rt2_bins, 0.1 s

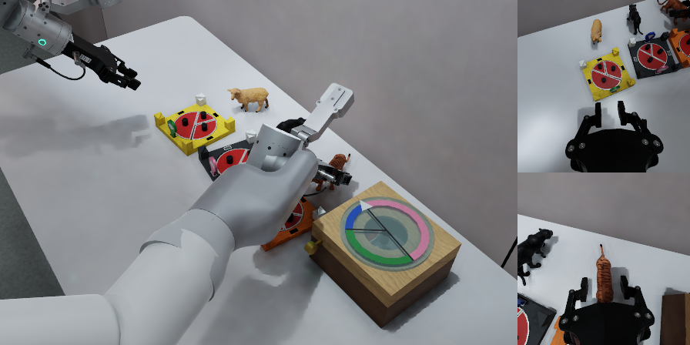R 703 -38 43, 71 24 -67, 32 -95 0, 51. L 479 282 152, 68 -19 -71, -27 -96 0, 25. Camera 203 -529 717, 41 58 -70, 82 -57 0

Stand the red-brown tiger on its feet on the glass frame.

0 128 128 128 128 128 128 223 128 128 128 128 128 128 161
